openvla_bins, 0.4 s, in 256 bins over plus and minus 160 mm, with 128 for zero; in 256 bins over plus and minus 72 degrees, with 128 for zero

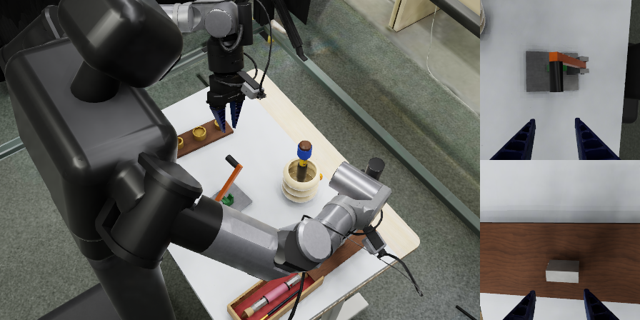R 263 197 1421, 7 52 85, -79 55 -27, 40. L -28 -85 1422, 7 91 41, -71 34 -62, 36. Camera 1369, 0 -56 -83

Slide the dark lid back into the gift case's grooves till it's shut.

128 138 145 128 128 128 99 128 128 128 128 128 128 92
